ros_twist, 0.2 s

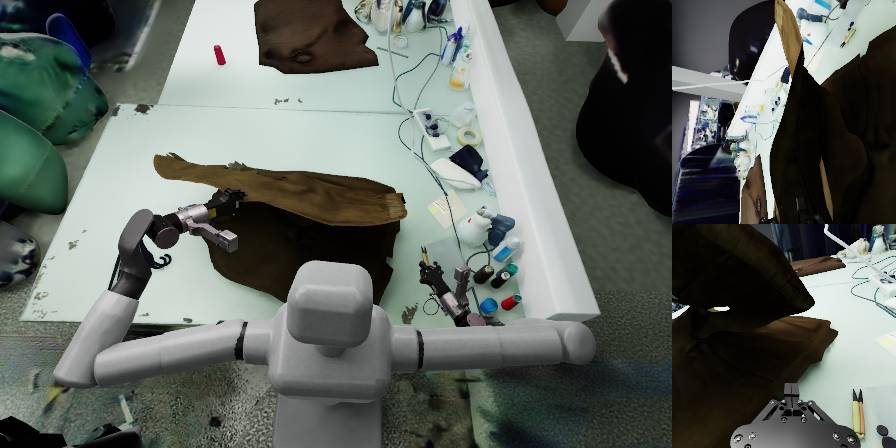R 335 -301 171, 87 47 -17, 42 -87 -25, 0. L 400 266 434, 65 -64 -40, -46 8 -88, 18. Camera -149 -1 1288, 49 1 -87, 5 -100 2

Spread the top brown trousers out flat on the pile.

right_twist: {linear: {x: 0.000, y: 0.000, z: 0.000}, angular: {x: 0.00, y: 0.00, z: 0.00}}
right_gripper: {position: 0.000}
left_twist: {linear: {x: 0.028, y: 0.004, z: 0.074}, angular: {x: 0.02, y: 0.08, z: -0.01}}
left_gripper: {position: 0.000}
